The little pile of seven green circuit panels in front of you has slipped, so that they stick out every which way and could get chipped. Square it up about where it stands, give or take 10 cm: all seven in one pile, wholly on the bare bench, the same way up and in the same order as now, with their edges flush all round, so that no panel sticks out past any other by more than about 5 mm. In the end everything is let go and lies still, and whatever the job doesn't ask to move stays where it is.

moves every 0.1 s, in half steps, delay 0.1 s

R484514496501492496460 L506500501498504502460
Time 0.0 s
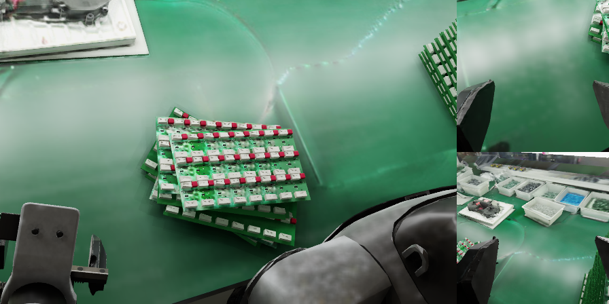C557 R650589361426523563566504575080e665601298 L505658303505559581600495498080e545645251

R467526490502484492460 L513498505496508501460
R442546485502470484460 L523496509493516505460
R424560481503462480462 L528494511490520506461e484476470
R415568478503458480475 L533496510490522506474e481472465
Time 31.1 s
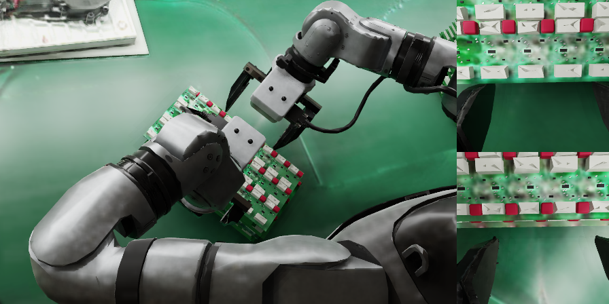C557 R568675355479592468416500555080e617618347 L550676327522593530583498444079e510626288

R496502489 L508498508
R496502489 L510498509
R495502487 L510498509
R495502485 L510498509
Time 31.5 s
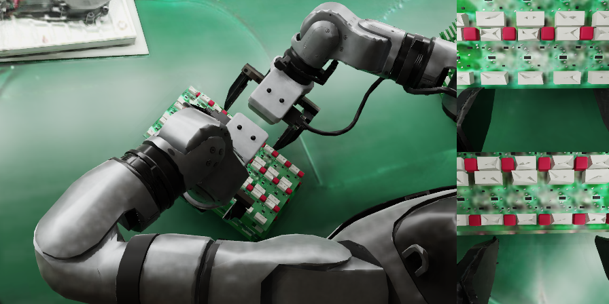C557 R567675354479593468417500555080e617618347 L551676328522593529583498444079e511626290

R495502485 L510496510
R497502487 L508496510
R498504489 L508496508
R500504492 L508496508
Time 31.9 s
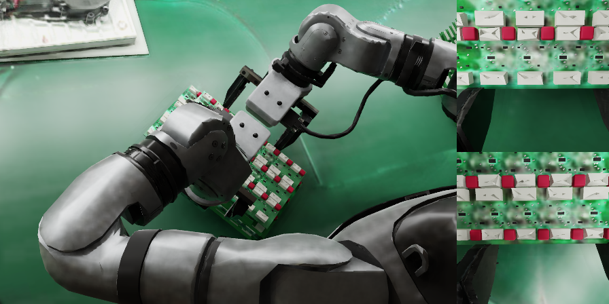C557 R566675353479593469417500556080e617618347 L551676329521594528583498444079e511627291

R500504492 L508496508
R500504492 L508496508
R500504492 L508496508
R500502492 L509496506
R500502492 L506494508
R500502492 L507494506
R499502494 L507496506
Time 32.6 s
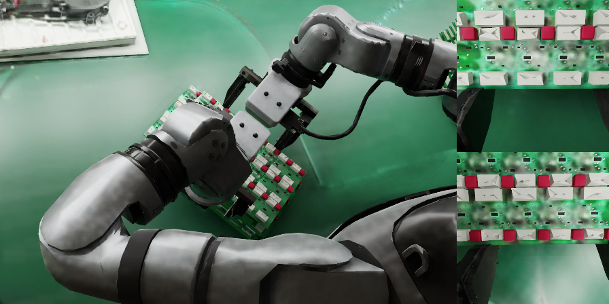C557 R566675353479593469417500556080e617618347 L551676329521594528583498444079e511627291

R499502494 L507496506
R499502494 L507496506
R501502496 L505496505
R501502496 L505496505
R501502496 L507496506
L505496505
L505496505
L507496506
L505496505
L505496505
L507496506
L505496505
R505502503 L502496500
R508502510 L497496493
R514502518 L491496484
R518502527 L485500476
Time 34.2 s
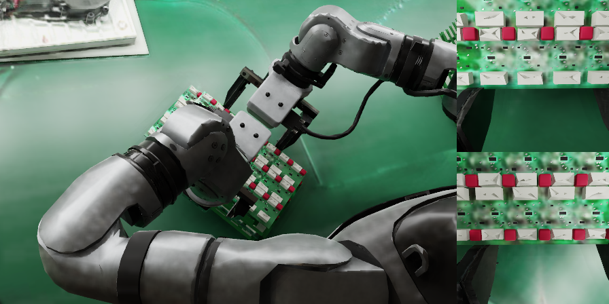C557 R567675353479592468416500554080e617619347 L552676329523593529583497445079e511626290

R523500526500512500500 L471504481500508502500
R527496525502520498500 L463504490499516504500
R527494518504526501500 L455504498501520506500
R523492516504526501500 L453504498499520506500
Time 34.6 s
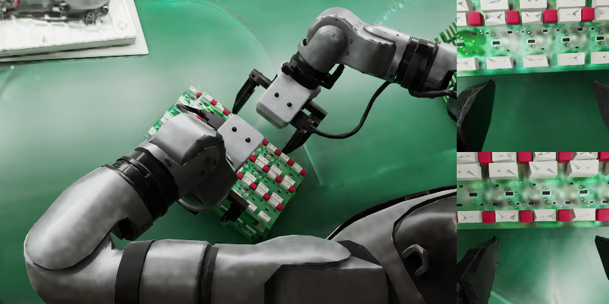C557 R571677354480592467417502556080e620619347 L549675327527592529580496440079e509624287

R515492516504520501500 L464506496499514506500
R516490512504518501500 L466506496497512505500
R523492509504522501500 L464506498497514505500
R529492507504524501500 L454506502496514507500
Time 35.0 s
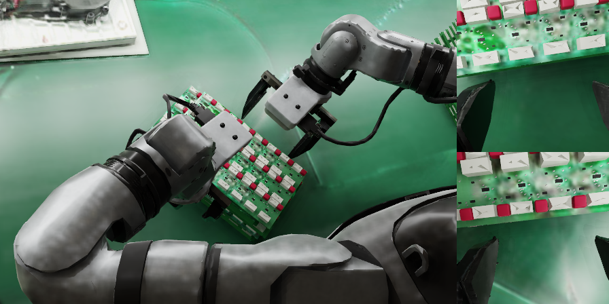C557 R575677353477592469423502564080e625619346 L545675328530591528574496433079e507620285

R527492506503524503500 L452508501496514507500
R527490506503524503500 L452508501496514507500
R521490509504520501500 L457508500496510507500
R521492507504520501500 L458508503496512507500
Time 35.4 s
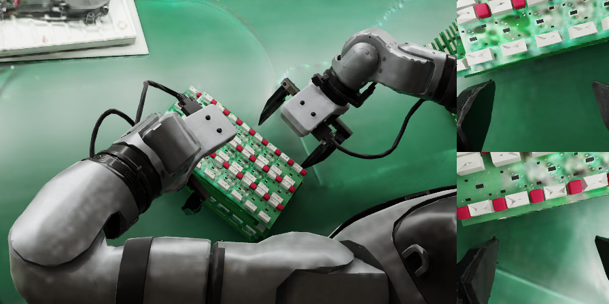C557 R580677351473592471430502571080e632618344 L540675330532591525567497426079e506616284

R525494506504522501500 L454508504497512505500
R532494505504524499500 L449508507496514507500
R530494505506524499500 L449508507496514507500
R530494505506524499500 L449506507498514508500
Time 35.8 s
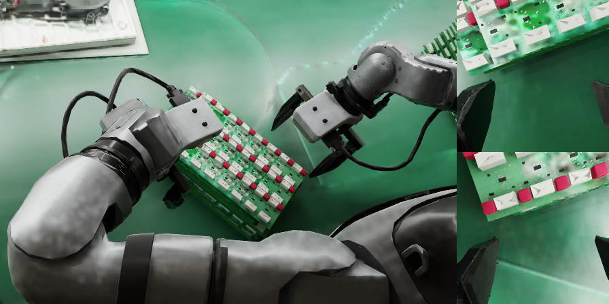C557 R585677349471592474437502578080e637617342 L536675332535591521559496419079e505614285

R521494509504518499500 L459506501499508506500
R516494504504522499500 L463506508499510506500
R517496498504528499500 L463504516497516505500
R523498489504534499500 L462504522498522508500
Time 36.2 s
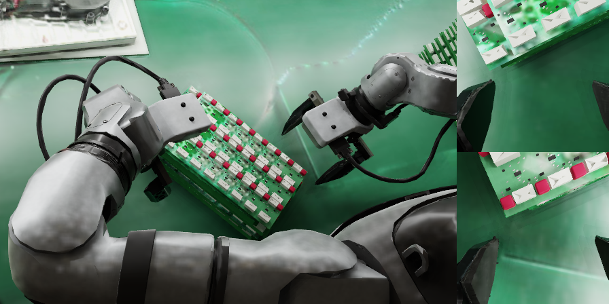C557 R588677347468592477445502584080e641616340 L532676334537591518550497414079e505614286

R517496498504526499500 L466506515496516507500
R507496497505528497500 L474506515496516507500
R501498494505532497500 L483506521497520505500
R503500488505536497500 L486504524499522506500
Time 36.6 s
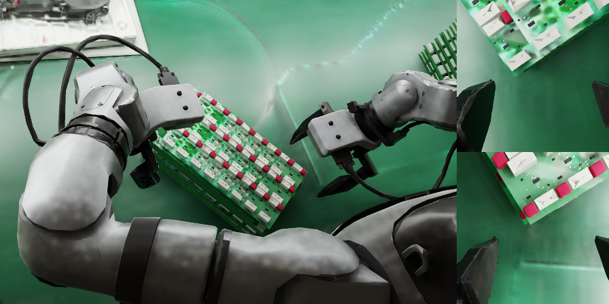C557 R589677342464592483461502592080e645617337 L531676339539591511534497406079e507615291

R499500487505536497500 L486506524499524506500
R497500487505538495500 L486506524499526506500
R502502492503532495500e496538481 L485506519499522506500
R507502495504532493500e495538478 L484504517498518508500
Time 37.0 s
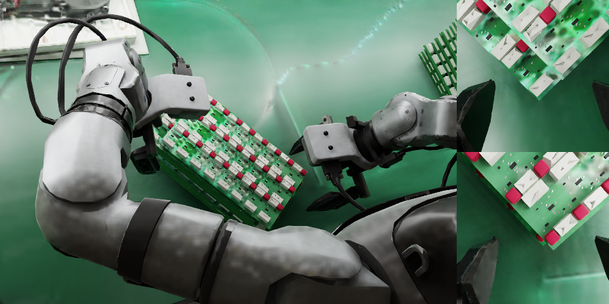C557 R587677338461591489477502597080e645622334 L533677344541591505518497402079e509617297

R506502501508532494500 L486504517499520506500
R503500505508526494500 L490504516499516506500
R508504502504518493500 L489504514499508506500
R508504510504512493500 L490502506
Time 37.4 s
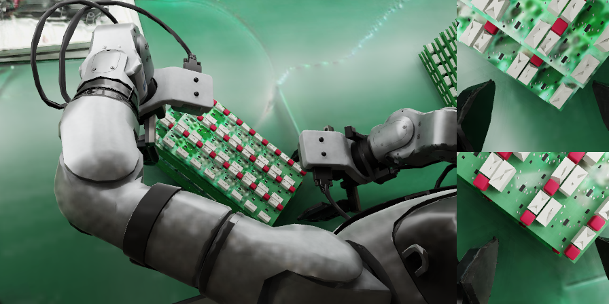C557 R585677335460591495492502600080e643629331 L534677347541591499503498400079e512618302

R508504510503506495500 L494502499499496504500
R505504513503504495500 L497500493499494504500e494506488
R502504517503502495500 L502500490499492504500
R504504517503504495500e494486519 L497500495499492506500
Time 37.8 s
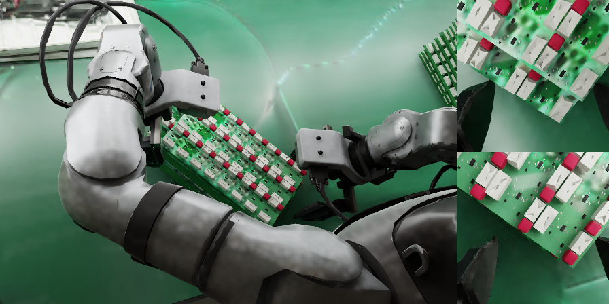C557 R583677336460591497494501600080e641630331 L537678346541591498501497400079e513619302

R505506513502504492500e494486519 L497496497501492504500
R504504509499502494500 L495500495499492504500
R502506509499502494500 L500498492501492504500
R506506512501502494500 L500500492499492504500
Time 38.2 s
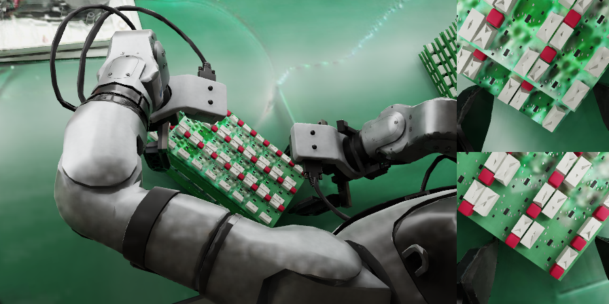C557 R582677337460592497494501600080e639629333 L539678345540592498501498400079e512619301

R503504513501502494500 L498500491499494504500
R508504512503502495500 L495502495500494502500
R506504512503504495500 L495502493
R508502512503504495500 L495502493498494502500
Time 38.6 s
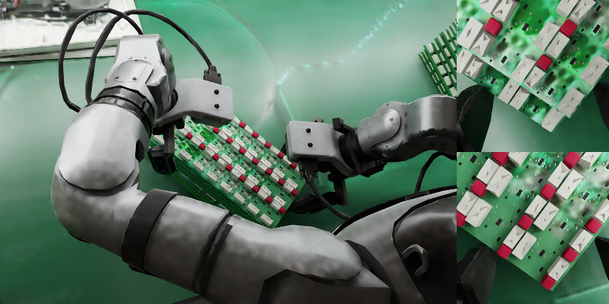C557 R581677337460592497494501600080e638629334 L540677344539592500502499400079e512619300

R507502514503504495500e497484514 L498500489498496502500
R504500517503504495500e498482518 L500500490498496502500
R502502517503502495500 L502500490498496502500
R500502516 L500502492498494502500
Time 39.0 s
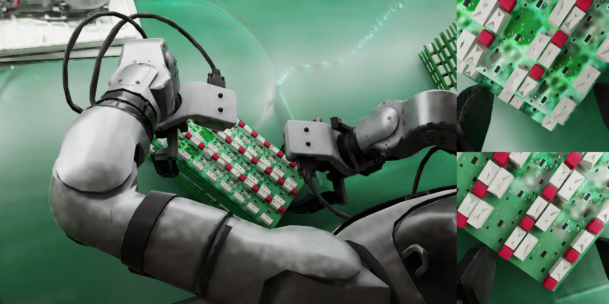C557 R581677337462592496494502600080e637628336 L541677343539592500502499400079e512619300

R500500518 L500502490498494502500
R498498518504504499500 L500502490498494502500
R496498519506504499500 L501500488496496501500
R495496521506504499500 L503500486
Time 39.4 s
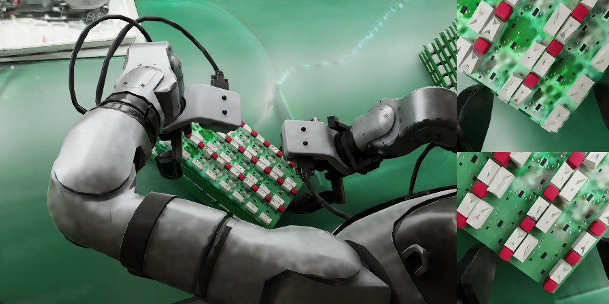C557 R580677337463593494494503600080e636627337 L542677343538592501504500400080e511619299

R495494523506504499500e495484513 L505500487
R499496522506504499500e499484512 L505502489
R497496522508504502500 L502502490
R497496520508504502500 L502502490
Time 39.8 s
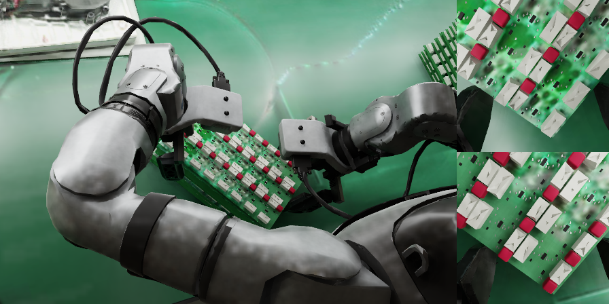C557 R580677337463593494494504600080e636627338 L542677342538593501504500400080e511619299

R499496522508504500500 L502502490
R499496522508504500500 L502502490
R499496522508504502500 L502502490
R497496520508504502500 L502502490
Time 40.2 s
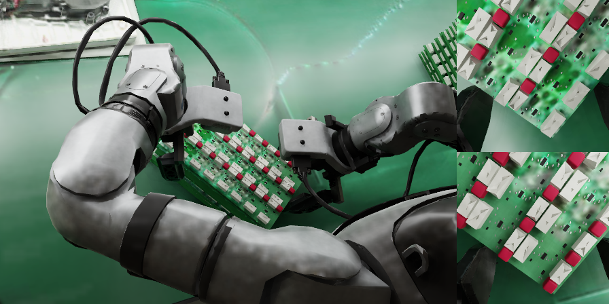C557 R580677337463593494494504600080e636626338 L542677342538593501505499400080e511619299

R498496518508504502500 L502502492
R496496516506502501500 L503502495
R496496516506502501500 L503502495
R496496516506502501500 L503502495
R497496514506502501500 L503502495
R497496514506502501500 L503502495
R497496514506502501500 L503502495
R497496514506502501500 L503502495
R497496514506502501500 L503502495
R497496514506502501500 L503502495
R497496514506502501500 L503502495
R501496506506502501500 L498502498
R502496500506502501500 L494502501
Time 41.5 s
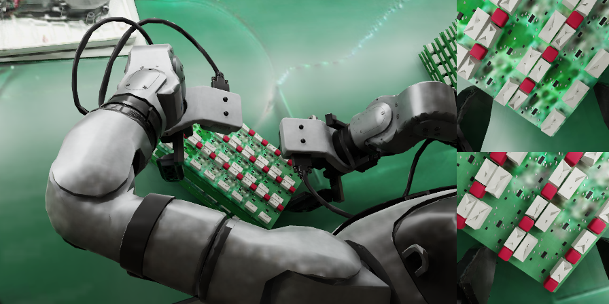C557 R580677338464593494494504600081e636626338 L542677342538592501505499400080e511619299

R505496495506502501500 L489502504
R505498489 L484500509
R509500488 L476500513
R514500485e516486500 L469498520
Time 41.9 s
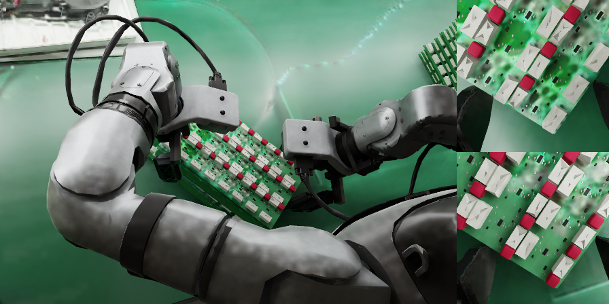C557 R580677338462593500496499600081e637626337 L541677342540591497502496400080e511619299

R518500484e520480501 L464496525503494505500
R517504479494496499500 L468494525507492506500
R520506476491496496500 L469492528509492506500
R526506477491496494500 L469492530509494506500
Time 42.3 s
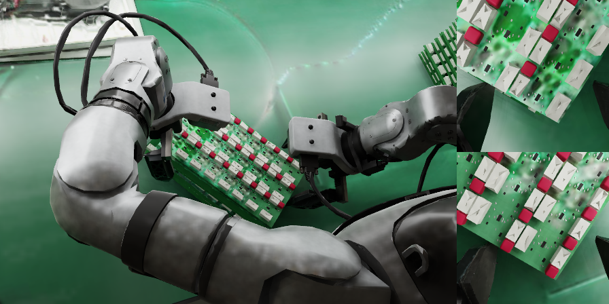C557 R581675339460592503497496600081e639624337 L540678342541591495501494400080e512619300

R526508477491496494500 L467492529507492506500
R524510475491496494500 L469492530509492506500
R522510476491498494500 L467492527509492506500
R524510477491498494500 L467494529509492506500
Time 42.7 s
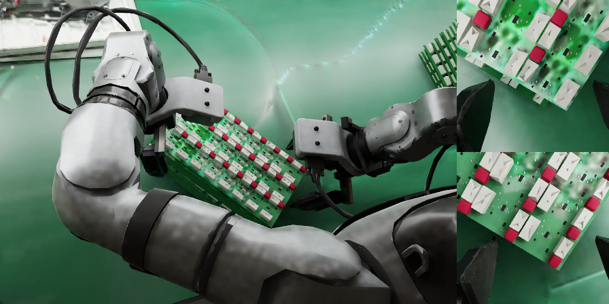C557 R583675338460592502497497600081e641623337 L537678343541591495501494400080e512619301

R523510479491498494500 L469494530509494506500
R519508480493498494500 L469494526509494506500
R517512481493498494500 L472496524508494508500
R517516479493496494500 L474498523506492508500
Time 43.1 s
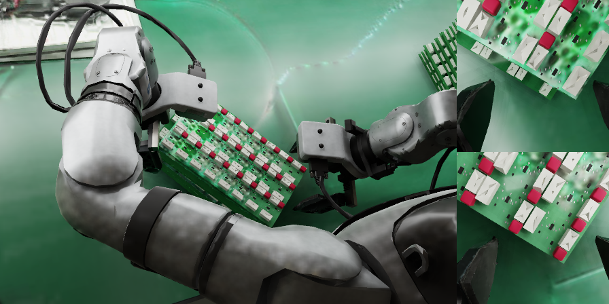C557 R584675338460592501497497600081e642623336 L536678344542591495501494400080e513620302

R517520481493496494500 L474502523506492508500
R521522480494498492500 L475502521506492508500
R519522482494500492500 L477504519508492508500
R516520483494498492500 L480506518508492508500
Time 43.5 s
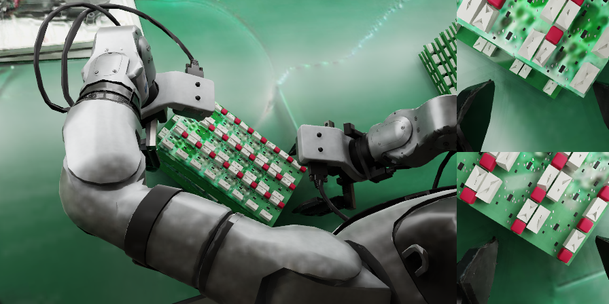C557 R584677337460592501496497600081e642623336 L535679345542591495502494400080e514620302

R514520485493498494500e500498500 L482508516506494508500
R514522483491498494500 L482508514506494508500
R512520482491498494500 L480508514506494508500
R514520485494498492500 L480508514506492508500
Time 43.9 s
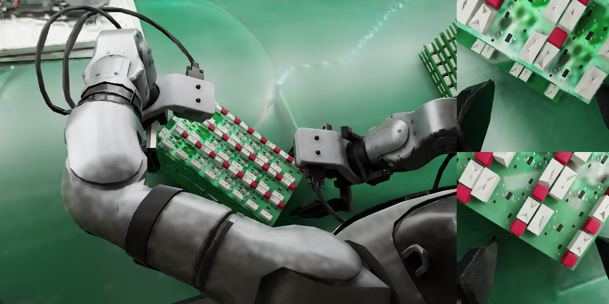C557 R584679337460591501497497600081e642623336 L536680345542591495501494400080e514621302

R512516484493498494500 L480506514506492508500
R514514485493498494500 L480504514506492508500
R514512485493498494500 L478502515506494508500
R514512483494498492500 L478500515506494508500
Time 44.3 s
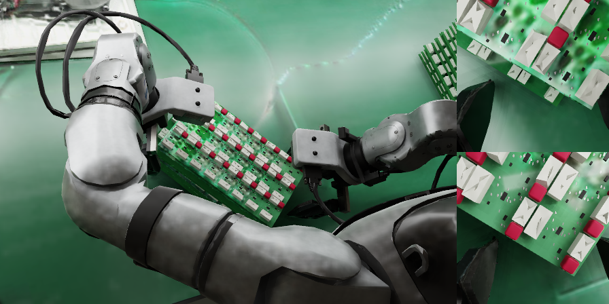C557 R584680338459591502497497600081e642623336 L536681345542591496501495400080e514621302

R516510483494498492500 L478500515505494507500
R517510481492498492500 L478498514505492507500
R514508485493498494500 L483498512505494507500
R509506488495498497500 L490496510503496505500
